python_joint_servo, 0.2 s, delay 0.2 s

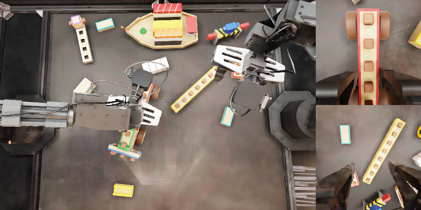R joints -24 -9 16 14 83 -98, 86 -172 202, -25 9 -97, 33 95 0, 54. L joints -2 12 18 17 57 -80, 39 74 70, 21 -11 -97, -32 -95 4, 31. Camera -29 15 697, 13 0 -99, -1 -100 0
right.servo_j([-0.425, -0.151, 0.284, 0.241, 1.453, -1.709])
right.gripper.move(0.054)
left.servo_j([-0.028, 0.208, 0.310, 0.303, 0.997, -1.405])
left.gripper.move(0.031)

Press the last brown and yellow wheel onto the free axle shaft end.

right.gripper.move(0.053)
left.servo_j([-0.028, 0.216, 0.311, 0.305, 0.996, -1.408])
left.gripper.move(0.046)
